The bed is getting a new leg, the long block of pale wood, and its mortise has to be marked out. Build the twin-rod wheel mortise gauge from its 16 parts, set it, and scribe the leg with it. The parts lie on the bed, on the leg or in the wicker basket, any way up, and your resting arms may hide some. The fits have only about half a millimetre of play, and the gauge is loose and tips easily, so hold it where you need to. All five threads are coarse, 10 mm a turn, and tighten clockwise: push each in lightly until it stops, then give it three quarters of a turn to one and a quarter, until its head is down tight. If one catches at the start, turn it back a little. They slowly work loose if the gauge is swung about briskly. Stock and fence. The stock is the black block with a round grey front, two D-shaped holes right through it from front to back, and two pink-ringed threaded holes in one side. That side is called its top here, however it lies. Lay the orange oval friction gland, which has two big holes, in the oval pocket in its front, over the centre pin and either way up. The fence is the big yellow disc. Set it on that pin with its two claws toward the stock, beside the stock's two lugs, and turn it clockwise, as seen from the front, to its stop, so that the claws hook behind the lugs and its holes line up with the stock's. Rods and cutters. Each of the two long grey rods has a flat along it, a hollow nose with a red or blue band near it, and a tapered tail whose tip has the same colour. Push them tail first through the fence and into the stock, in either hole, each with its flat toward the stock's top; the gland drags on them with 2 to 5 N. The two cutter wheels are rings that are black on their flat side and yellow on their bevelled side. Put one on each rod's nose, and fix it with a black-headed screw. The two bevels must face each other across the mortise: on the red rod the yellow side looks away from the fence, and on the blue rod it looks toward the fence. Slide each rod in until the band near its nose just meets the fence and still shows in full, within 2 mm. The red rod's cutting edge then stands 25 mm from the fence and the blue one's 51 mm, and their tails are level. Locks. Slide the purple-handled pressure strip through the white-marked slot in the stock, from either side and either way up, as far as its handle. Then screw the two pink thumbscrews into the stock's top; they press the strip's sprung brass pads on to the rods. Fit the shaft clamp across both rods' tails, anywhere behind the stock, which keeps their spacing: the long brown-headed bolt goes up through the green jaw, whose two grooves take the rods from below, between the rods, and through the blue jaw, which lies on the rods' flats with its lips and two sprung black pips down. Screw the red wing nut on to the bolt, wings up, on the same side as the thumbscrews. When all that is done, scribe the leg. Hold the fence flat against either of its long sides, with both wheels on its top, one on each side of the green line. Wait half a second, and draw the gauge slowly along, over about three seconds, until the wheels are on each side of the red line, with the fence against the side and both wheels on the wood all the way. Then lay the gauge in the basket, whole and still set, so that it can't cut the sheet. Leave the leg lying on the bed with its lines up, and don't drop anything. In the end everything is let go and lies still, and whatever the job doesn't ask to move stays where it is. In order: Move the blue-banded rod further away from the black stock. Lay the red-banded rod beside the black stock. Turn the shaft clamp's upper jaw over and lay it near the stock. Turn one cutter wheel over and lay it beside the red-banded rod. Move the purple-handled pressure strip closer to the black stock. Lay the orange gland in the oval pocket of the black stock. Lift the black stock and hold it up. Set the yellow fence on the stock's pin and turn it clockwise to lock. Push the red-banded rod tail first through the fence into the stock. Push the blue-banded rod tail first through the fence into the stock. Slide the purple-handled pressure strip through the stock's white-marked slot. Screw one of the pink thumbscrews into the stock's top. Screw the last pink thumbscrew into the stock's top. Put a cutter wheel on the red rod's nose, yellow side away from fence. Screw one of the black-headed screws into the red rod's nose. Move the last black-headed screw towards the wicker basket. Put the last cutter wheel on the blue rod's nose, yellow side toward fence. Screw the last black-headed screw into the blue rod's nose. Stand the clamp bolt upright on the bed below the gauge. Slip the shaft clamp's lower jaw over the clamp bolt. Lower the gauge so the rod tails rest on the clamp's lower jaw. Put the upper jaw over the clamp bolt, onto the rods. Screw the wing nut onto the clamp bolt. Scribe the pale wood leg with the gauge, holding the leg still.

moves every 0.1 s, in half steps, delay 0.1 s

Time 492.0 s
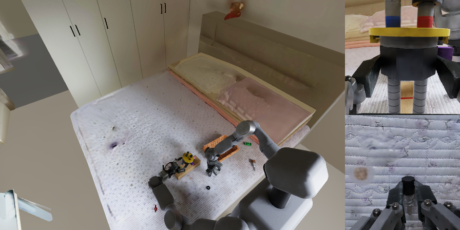C548 R581877415507599491428499431016e621723422 L528821423578500563562513423064e508782304

hold
R500500500500498500514
R500500500500498500512
R500500500500500500509
